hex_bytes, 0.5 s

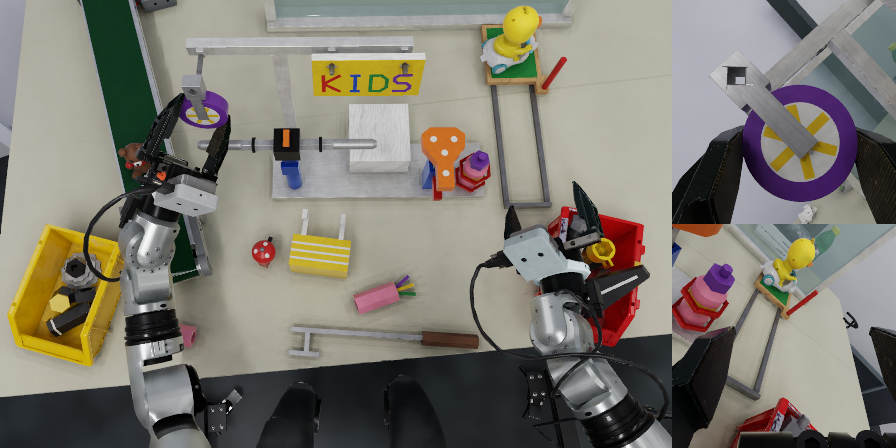R 263 663 224, -3 17 98, 70 -70 14, 81. L -153 573 302, 44 -36 82, 72 69 -7, 56. Camera 821, 0 96 28, 100 0 0

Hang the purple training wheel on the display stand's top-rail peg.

80080080080080080000E7F780D80C800800800741
